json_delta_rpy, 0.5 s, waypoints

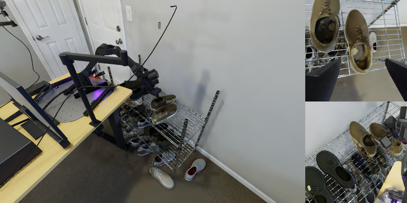R 204 -490 -44, 26 -38 -89, -42 -87 25, 70. Camera -517 -847 610, 66 35 -67, 46 -89 0

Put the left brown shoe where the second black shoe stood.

{"arm": {"position": {"x": 17.4, "y": 27.2, "z": 52.0}, "rotation": {"roll": 0.0, "pitch": -0.1, "yaw": 2.3}, "grip": 1.00}}
